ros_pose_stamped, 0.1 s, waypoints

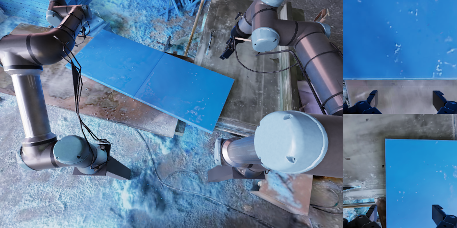R 479 -253 306, 23 18 -96, -90 40 -14, 88. L 802 646 49, 0 0 -100, -90 43 0, 88. Camera -162 5 908, 44 -1 -90, 2 -100 2
right_pose: {position: {x: 0.4792, y: -0.2534, z: 0.3058}, orientation: {x: -0.546, y: 0.825, z: 0.013, w: 0.146}}
right_gripper: {position: 0.0876}
left_pose: {position: {x: 0.8017, y: 0.6460, z: 0.0486}, orientation: {x: -0.534, y: 0.845, z: 0.000, w: 0.002}}
left_gripper: {position: 0.0876}

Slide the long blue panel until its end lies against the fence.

right_pose: {position: {x: 0.4729, y: -0.1421, z: 0.2419}, orientation: {x: -0.713, y: 0.694, z: 0.013, w: 0.105}}
left_pose: {position: {x: 0.8025, y: 0.6464, z: 0.0486}, orientation: {x: -0.535, y: 0.845, z: 0.000, w: -0.001}}
